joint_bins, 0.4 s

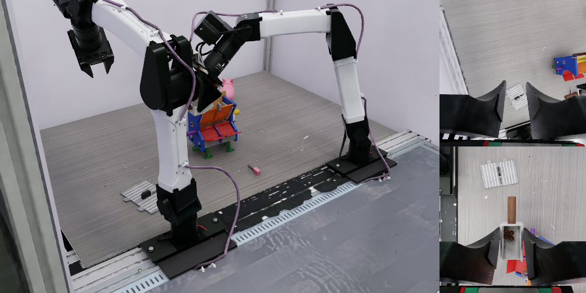R joints 52 107 101 -43 -26 -31, 250 111 211, 2 74 -67, 100 3 6, 36. L joints 14 92 111 -71 25 15, 363 330 321, 66 -28 -70, -24 -96 16, 35. Camera -726 720 745, 71 -50 -50, -58 -82 0

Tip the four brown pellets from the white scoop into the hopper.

102 147 163 97 123 115 0 127 130 131 125 128 128 101
